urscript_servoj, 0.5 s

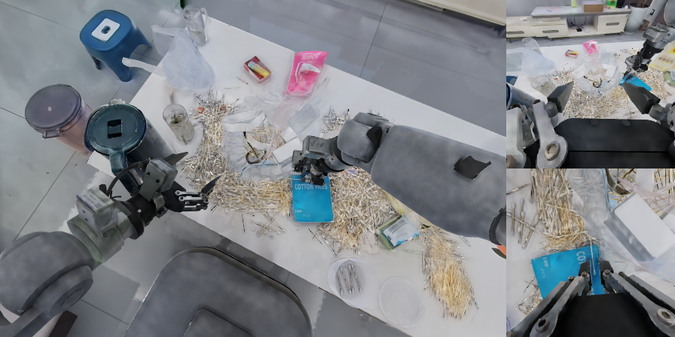R joints 2 81 -93 47 29 -8 -40, 456 -11 34, -8 19 -98, 93 37 0, 16. L joints 111 -72 -27 -124 -10 13 -1, 312 202 256, 82 -15 -55, -17 -99 1, 88. Camera 213 32 753, 27 14 -95, 45 -89 0
servoj([0.0397, 1.4191, -1.6179, 0.8134, 0.5114, -0.1346, -0.6979]) # right
rq_move(207) # right
servoj([1.9369, -1.2539, -0.4769, -2.1670, -0.1719, 0.2235, -0.0246]) # left
rq_move(0) # left

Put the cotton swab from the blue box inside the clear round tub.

servoj([0.0344, 1.4196, -1.6161, 0.8106, 0.5047, -0.1313, -0.6951]) # right
rq_move(255) # right
